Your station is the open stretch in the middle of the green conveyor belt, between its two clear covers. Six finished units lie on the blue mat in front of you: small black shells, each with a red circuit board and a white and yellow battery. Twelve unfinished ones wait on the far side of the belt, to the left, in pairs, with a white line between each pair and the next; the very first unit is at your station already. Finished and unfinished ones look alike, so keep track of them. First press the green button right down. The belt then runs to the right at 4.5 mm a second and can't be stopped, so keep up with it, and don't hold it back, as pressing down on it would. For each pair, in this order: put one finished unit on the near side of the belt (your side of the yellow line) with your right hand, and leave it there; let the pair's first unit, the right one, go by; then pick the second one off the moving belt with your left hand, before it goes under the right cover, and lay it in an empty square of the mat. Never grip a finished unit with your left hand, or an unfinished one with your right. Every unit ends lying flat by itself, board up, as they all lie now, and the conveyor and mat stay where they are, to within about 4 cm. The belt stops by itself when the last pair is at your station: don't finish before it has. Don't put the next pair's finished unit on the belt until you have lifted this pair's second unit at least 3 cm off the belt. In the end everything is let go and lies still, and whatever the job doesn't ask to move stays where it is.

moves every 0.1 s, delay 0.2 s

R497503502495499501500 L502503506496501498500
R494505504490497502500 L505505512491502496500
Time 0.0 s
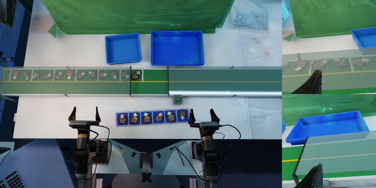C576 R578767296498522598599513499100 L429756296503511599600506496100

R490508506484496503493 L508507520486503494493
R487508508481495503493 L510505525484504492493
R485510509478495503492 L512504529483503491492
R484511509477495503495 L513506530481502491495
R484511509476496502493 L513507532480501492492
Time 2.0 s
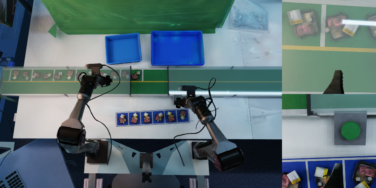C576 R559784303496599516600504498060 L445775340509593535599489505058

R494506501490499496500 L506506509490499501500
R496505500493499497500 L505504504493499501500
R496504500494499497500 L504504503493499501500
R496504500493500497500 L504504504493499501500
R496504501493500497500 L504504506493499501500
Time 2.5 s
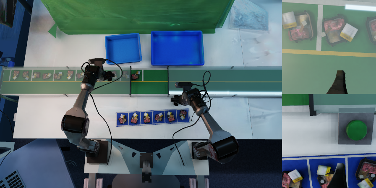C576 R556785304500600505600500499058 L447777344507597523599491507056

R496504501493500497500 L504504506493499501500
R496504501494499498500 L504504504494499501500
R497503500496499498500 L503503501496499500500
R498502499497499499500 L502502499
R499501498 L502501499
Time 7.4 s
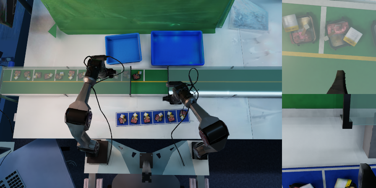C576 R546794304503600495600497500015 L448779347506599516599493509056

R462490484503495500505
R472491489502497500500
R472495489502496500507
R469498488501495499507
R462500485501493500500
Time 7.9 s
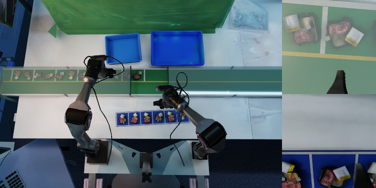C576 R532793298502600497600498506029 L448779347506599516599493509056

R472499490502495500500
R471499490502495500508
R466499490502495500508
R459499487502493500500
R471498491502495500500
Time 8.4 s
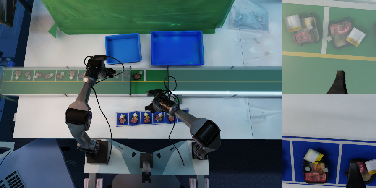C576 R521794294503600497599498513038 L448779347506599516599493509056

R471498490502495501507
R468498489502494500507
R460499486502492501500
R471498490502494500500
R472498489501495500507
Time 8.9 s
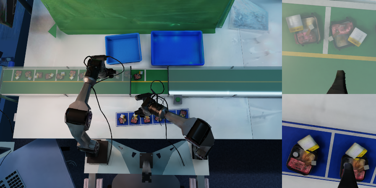C576 R507796289501600499597499522045 L448779347506599516599493509056

R469498488501495500507
R462499485502493500500
R472498489502494500500
R473498489502495500507
R474497490501495500507
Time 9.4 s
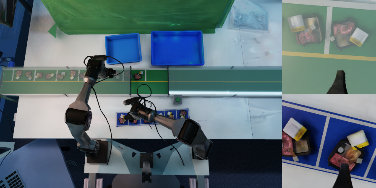C576 R493798284500600499595500531051 L448779347506599516599493509056

R473497490501495500500
R476497490501495500500
R482497492501496499500
R485496493501497499500
R488495494
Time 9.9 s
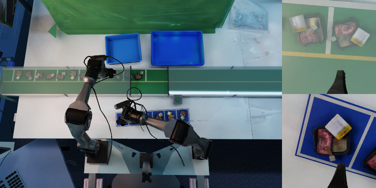C576 R484799281500600500593500537057 L448779347506599516599493509056

R490495495501498500500
R491495496
R491495496
R491495496502498500500
R492495496
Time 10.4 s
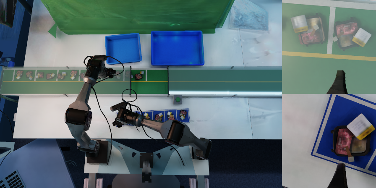C576 R479800280500600500592500539057 L448779347506599516599493509056

R495494497
R497494499
R499494500
R500494500
R500494500
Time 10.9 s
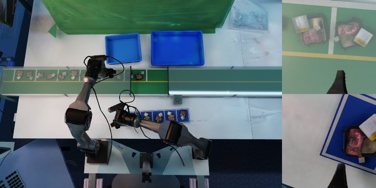C576 R477800279500600500592500540057 L448779347506599516599493509056

R500494500
R500494500
R499495500
R499496500
R499497500
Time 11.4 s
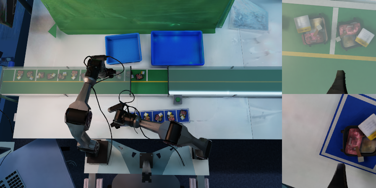C576 R477799279501600501592499540057 L448779347506599516599493509056

hold
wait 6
R494507507
R488516514500500499500
R490523513499500497500
R497530509498501495500
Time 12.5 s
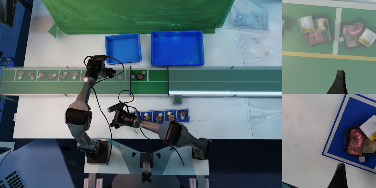C576 R474799280499600502592500540057 L448779347506599516599493509056

R503527506498500495500
R503521504499500496500
R502515504
R501512504
R501510504
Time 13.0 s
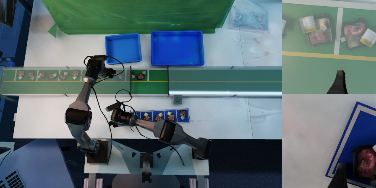C576 R474806281503600500592497540057 L448779347506599516599493509056

R501509504
R501508504
R502508504
R501506503499500499460
R500503503499500499460
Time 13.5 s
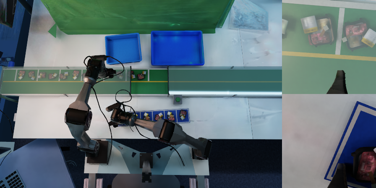C576 R474807281504600500592496540057 L448779347506599516599493509056

R500501501500500500465
R500500500500500500468
R501501499500500500468
R501501499499500499468
R501491499500500501490
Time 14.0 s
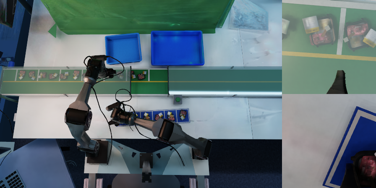C576 R474808282504600500592496540042 L448779347506599516599493509056

R501481499501500503490
R500474500501500505490
R499470500502500506490
R499477500501500504490
R500487499
R501493499
R501494499
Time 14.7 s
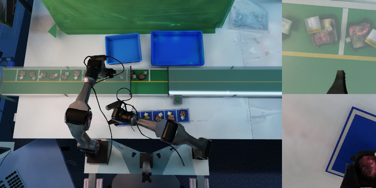C576 R474801283500600502592500540042 L448779347506599516599493509056

R501494499
R501494499
R501495499
R501497498
R501499499
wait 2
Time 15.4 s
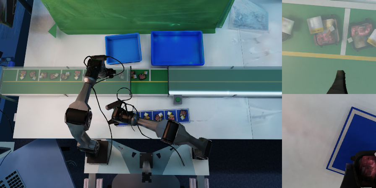C576 R474800283499600502592500540042 L448779347506599516599493509056

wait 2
R506492507501500501490
R512484516502500503490
R518479525502500503490
R521478531502500504490
R521480532502500503490
R523487533
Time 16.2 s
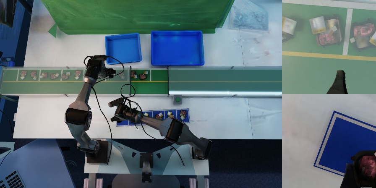C576 R480794289497600503592501540042 L448779347506599516599493509056

R523494533
R525498533501500500490
R525500534
R524500535502499501490
R523499536
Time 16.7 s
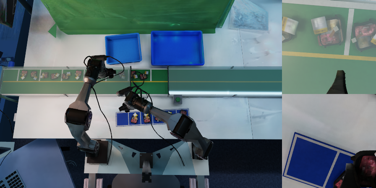C576 R492791303498600504592501539042 L448779347506599516599493509056

R523499537503499501490
R523499537
R522499536
R523501537
R522502536502500500490
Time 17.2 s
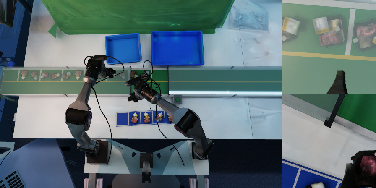C576 R503791316498600505592500540042 L448779347506599516599493509056

R518502534
R510503524
R505512514499499499490
R502518509
R500521507498499498490
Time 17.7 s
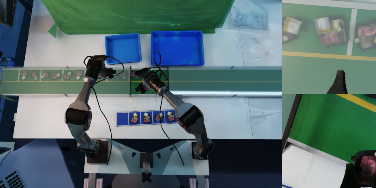C576 R511791327498600506592499539042 L448779347506599516599493509056

R500518506
R499516505499500499490
R497514505
R496513505499501500490
R496512505
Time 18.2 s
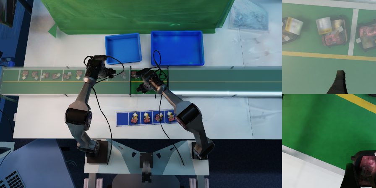C576 R512796327501600503592498540042 L448779347506599516599493509056

R497511504
R497510504500500500490
R496509505
R496510504
R497508504501500500522
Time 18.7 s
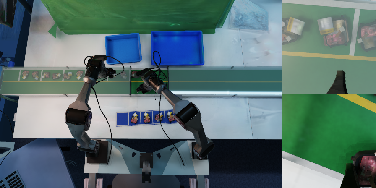C576 R512799327502600501592498540042 L448779347506599516599493509056

R497505505501500501522
R498505505501500501518
R498505504
R498505504
R498505504
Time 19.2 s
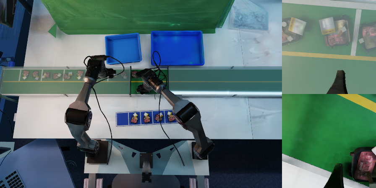C576 R512799327502600501592498540062 L448779347506599516599493509056

R497505503
R498505503
R499504501
R499502501
hold
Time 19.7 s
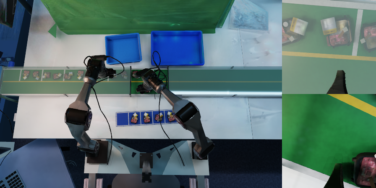C576 R512800328501600502592498540062 L448779347506599516599493509056

hold
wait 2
R500486500502500501500
R501473499503500502500
R511467490502505502500 L509502501
R520465482501509501500 L518503502
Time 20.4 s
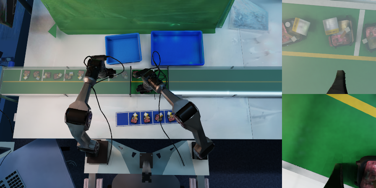C576 R512800328501600502592498540062 L448779347506599516599493509056

R526472477499511500500 L522504503501500501500
R531483473497514498500 L529505505
R534490470496516498500 L535506506503499501500
R532493472497516498500 L535506507503499501500
R531496473498516499500 L537506508504499501500
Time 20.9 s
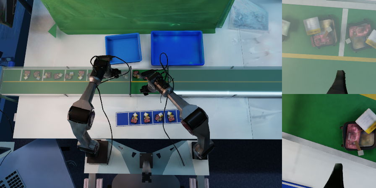C576 R521790318501600501597499525062 L460781347506599516599493508056

R530498474499517499500 L538506510504499501500
R528499476499516500500 L537505510504499501500
R529499476499517500494 L538505510504499500500
R529499475499517500494 L539506509504499500500
R528500476499517500500 L537506509504499500500
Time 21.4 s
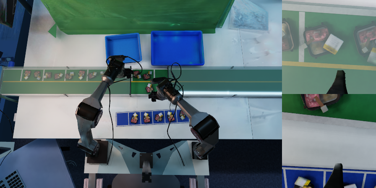C576 R531789308503600498600497507060 L474783349505598519599494508056

R526500477500516500500 L535505508504499500500
R523500479500514500500 L530504508504499501500
R520499482500512500500 L525503506503499501500
R517499485500510500500 L520503505
R514499488500508500500 L515502504502499501500
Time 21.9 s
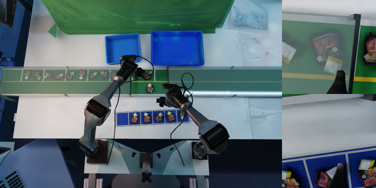C576 R540790299503600496599497487057 L489786352505597524599493508056

R511500490500507500500 L511502503
R509499491500506500500 L509501503
R508499492500505500500 L507501503
R508499493500505500500 L507501502502499501500
R508500493500505500500 L507501502
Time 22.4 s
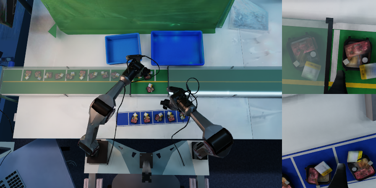C576 R544790295503600496598496479057 L495787353505597525599492508056

R508500492500505500500 L507500502
R506499494500504500500 L504500502
R504499496
R503499497
R502499497 L498499501
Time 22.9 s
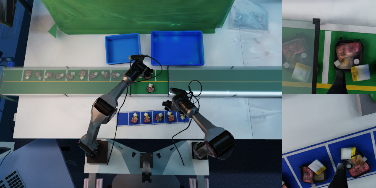C576 R546790293503600495597496475057 L498788353505596526599493508056

R502499497 L499499501
R502499498
R501499498
hold
hold
hold
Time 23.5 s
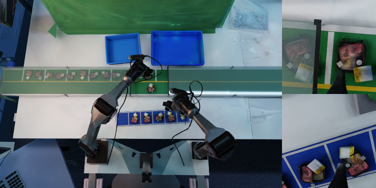C576 R546790293503600496596496474057 L498787353504596526599493508056

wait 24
L499510507499503501500
L498521514498505502500
L497526514497504502500
L495526510497503502500
L496518506
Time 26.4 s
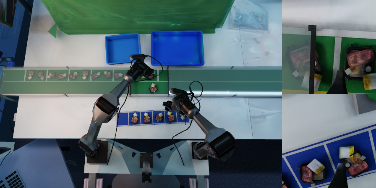C576 R546790292503600496596496473057 L498793356503597525600495505056

L498512505
L500506504
L501504505
L501502505
L501501504
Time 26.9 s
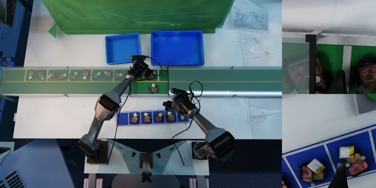C576 R546790292503600496596496473057 L497798356501598522600498505056

L501501504
L501501503
L502501503500500499460
L502501503500500499460
L502502502500500499467
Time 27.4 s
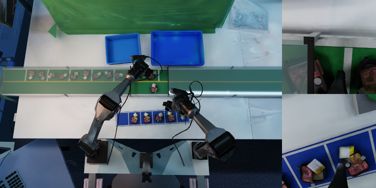C576 R546790292503600496596496473057 L498798357502597523600497505042

L501501501500500500469
L501501501500500500469
L501501501499500500469
L500489501501501499490
L499476500503501497490
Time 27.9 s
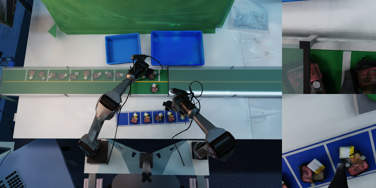C576 R546790292503600496596496473057 L499798357502597523600497505041

L499467500505500496490
L500461500506500496490
L500471500504500497490
L499484499
L498492498
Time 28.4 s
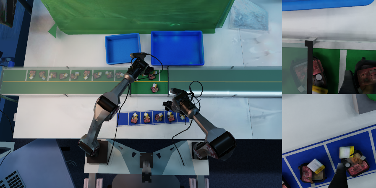C576 R546790292503600496596496473057 L499789358506596528600493504041

L499493499
L499493499
L499494499
L499496499
hold
